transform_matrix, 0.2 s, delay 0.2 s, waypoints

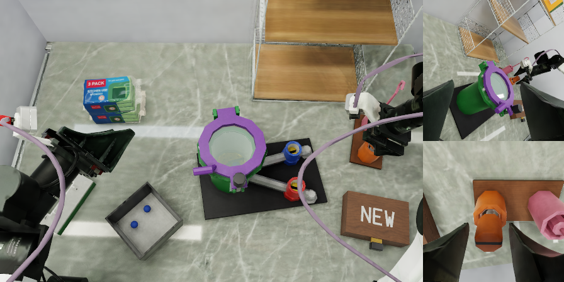R 387 -363 91, 9 35 -93, 97 -22 2, 52. L 282 201 303, 89 -46 -1, -32 -62 72, 85. Camera 6 -4 869, 43 5 -90, 5 -100 -3
right matrix: 0.202 0.975 0.094 0.387 0.911 -0.222 0.348 -0.363 0.360 0.015 -0.933 0.091; gripper: 0.052
left matrix: 0.340 -0.317 0.885 0.282 0.634 -0.618 -0.465 0.201 0.695 0.719 -0.009 0.303; gripper: 0.085

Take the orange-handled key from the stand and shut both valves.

right matrix: 0.203 0.975 0.094 0.387 0.911 -0.223 0.346 -0.363 0.358 0.016 -0.934 0.091; gripper: 0.012
left matrix: 0.339 -0.318 0.885 0.282 0.634 -0.618 -0.465 0.201 0.695 0.719 -0.008 0.304
